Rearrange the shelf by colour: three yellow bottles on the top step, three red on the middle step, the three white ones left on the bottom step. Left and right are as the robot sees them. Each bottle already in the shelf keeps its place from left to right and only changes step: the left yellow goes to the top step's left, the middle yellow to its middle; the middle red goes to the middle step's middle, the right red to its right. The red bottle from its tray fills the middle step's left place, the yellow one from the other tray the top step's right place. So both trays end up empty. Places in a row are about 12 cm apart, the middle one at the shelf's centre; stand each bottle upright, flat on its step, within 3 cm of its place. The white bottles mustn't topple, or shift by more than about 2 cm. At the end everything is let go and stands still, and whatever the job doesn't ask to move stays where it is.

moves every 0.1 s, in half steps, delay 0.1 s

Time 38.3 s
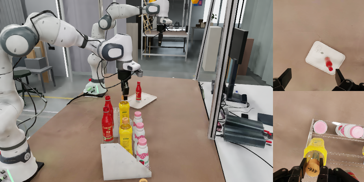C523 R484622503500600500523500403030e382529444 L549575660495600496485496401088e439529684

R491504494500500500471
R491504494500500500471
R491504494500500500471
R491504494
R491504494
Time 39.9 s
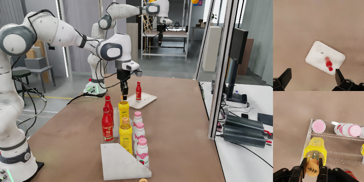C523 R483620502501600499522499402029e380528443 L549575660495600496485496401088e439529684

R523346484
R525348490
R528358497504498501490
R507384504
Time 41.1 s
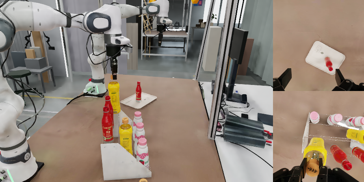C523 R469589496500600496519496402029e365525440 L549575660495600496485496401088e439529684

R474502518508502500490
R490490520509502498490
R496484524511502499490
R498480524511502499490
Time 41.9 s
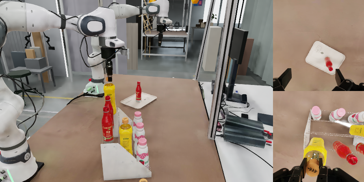C523 R464591497501600499518499402029e359524439 L549575660495600496485496401088e439529684

R501494504
hold
hold
hold
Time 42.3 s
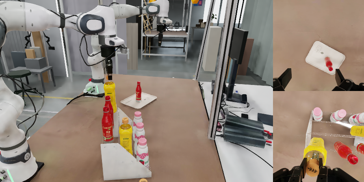C523 R464589498501600500518500402029e359524439 L549575660495600496485496401088e439529684

hold
hold
hold
R504502501
R503502503
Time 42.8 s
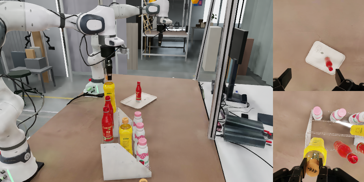C523 R464589497501600500518500402029e359524439 L549575660495600496485496401088e439529684

R503502503
R503502503
hold
hold
hold
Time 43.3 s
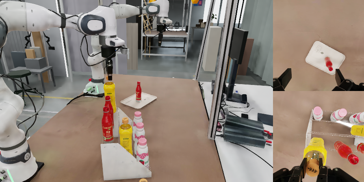C523 R464590498500600500519500402029e360524439 L549575660495600496485496401088e439529684

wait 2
R504506499
R508514500499500502490
R510528501
R510540501
R510546501
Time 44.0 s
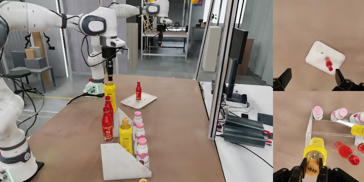C523 R465591498499600500519500402029e361524440 L549575660495600496485496401088e439529684

R508548500
R504544499
R502536499
R501526498
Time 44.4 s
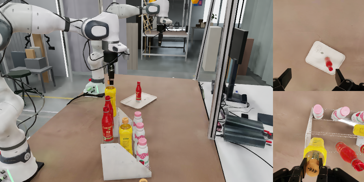C523 R466597498497600500519500402029e363525440 L549575660495600496485496401088e439529684

R501520498
R501516498501500496526
R501512496501500496526
R501494496501500496526
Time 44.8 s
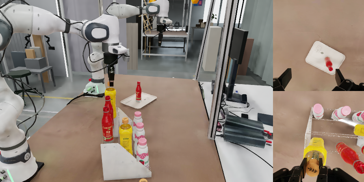C523 R465599498497600500519500402033e363525440 L549575660495600496485496401088e439529684

R502476494501500496517
R502452486
R501430475
R499426444501502496512
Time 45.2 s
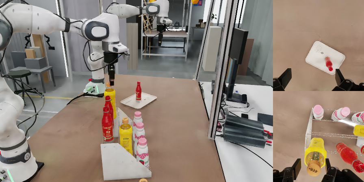C523 R466596498497600500518500402055e363525440 L549575660495600496485496401088e439529684

R497430414501504496512
R493468388499508496511
R489502375499510496500
R481542379499510496500
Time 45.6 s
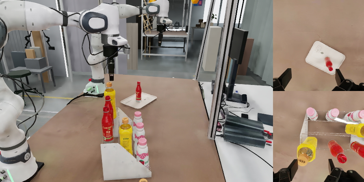C523 R467587490498600500515501401067e361524438 L549575660495600496485496401088e439529684

R475568385499510496500
R477570411499506496500
R477560432500502494500
R481538457500498494500
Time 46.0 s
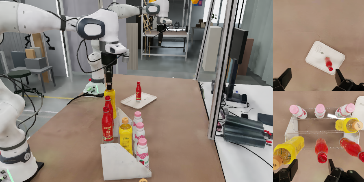C523 R466594473496600500508500400067e355524436 L549575660495600496485496401088e439529684

R485518473500496492500
R488506482500496492500
R492502485500496492500
R492502485500496492500
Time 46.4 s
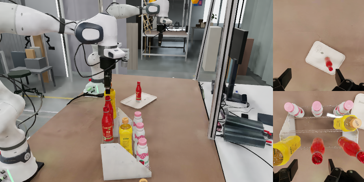C523 R465597471497600499507500400067e353524435 L549575660495600496485496401088e439529684

R494504486500496494500
R492506485502498494500
R492504490
R495504496
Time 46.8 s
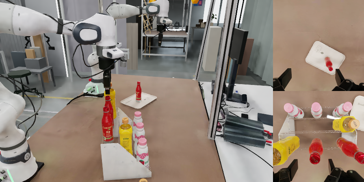C523 R465597469499600499508500400067e351524435 L549575660495600496485496401088e439529684

R497502503
R500500506
R502500507
R503500503
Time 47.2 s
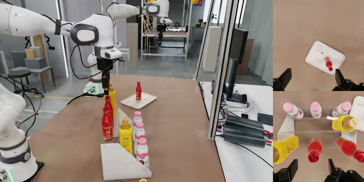C523 R464598469500600500508500400067e348524435 L549575660495600496485496401088e439529684

R504500501
R504500501
R504500501
R503500503
R504500501
R504500501
R504500501
R504500501
R504500501
R504500501
R504500501
R504500501
hold
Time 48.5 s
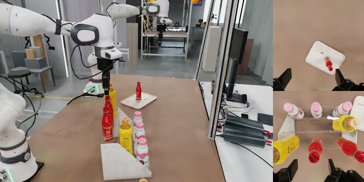C523 R464598469500600500508500400067e349524435 L549575660495600496485496401088e439529684

hold
hold
hold
hold
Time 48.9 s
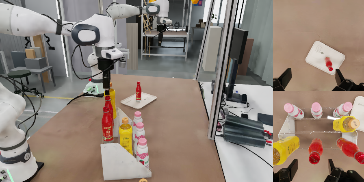C523 R465598469500600500508500400067e350524435 L549575660495600496485496401088e439529684

R498506499
R498516499
R500528500498498501500
R500542500
R500548500
R500548500
R498540499
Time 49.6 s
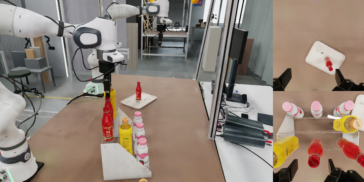C523 R465602469498600500509500400067e351524436 L549575660495600496485496401088e439529684

R496532501
R496522501499500496483
R496516501499500496483
R496512501499500496460
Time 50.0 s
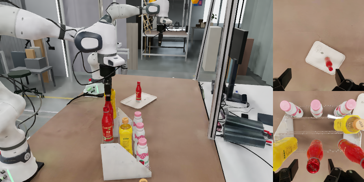C523 R465606469498600500509500400058e352524436 L549575660495600496485496401088e439529684

R494510500499500498460
R494508500499500498460
R494506500499500498469
R494506500499500498474
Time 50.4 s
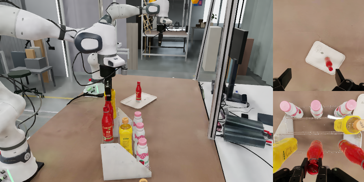C523 R466606469499600500509500400026e352524436 L549575660495600496485496401088e439529684

R492506500499500498474
R492506500499500498474
R492506498
R494506498
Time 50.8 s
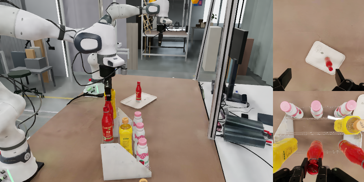C523 R466606469500600500509500400026e351524436 L549575660495600496485496401088e439529684

R494506498
R496506499
R496506499
R496506499
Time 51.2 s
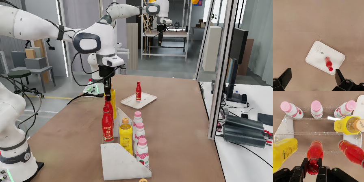C523 R465606469500600500509500400026e351524436 L549575660495600496485496401088e439529684

R496506499
R496504499
R498490499
R500474500
R508448500
R518422501
R551406504
R584400504
R609428503
R625460497496502505490
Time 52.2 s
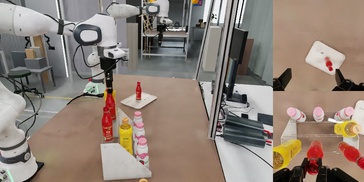C523 R469596472502600502510501400026e353524436 L549575660495600496485496401088e439529684

R624508493494502507490
R617538490494502507490
R586570488494502507490
R563588488495502503490
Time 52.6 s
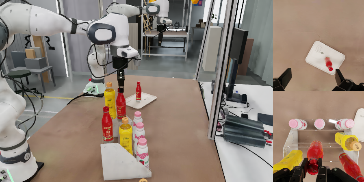C523 R483598473500600502510502401026e367525437 L549575660495600496485496401088e439529684

R532594482494502500490
R511592476494502498490
R499572473492502498490
R496550470492502498490
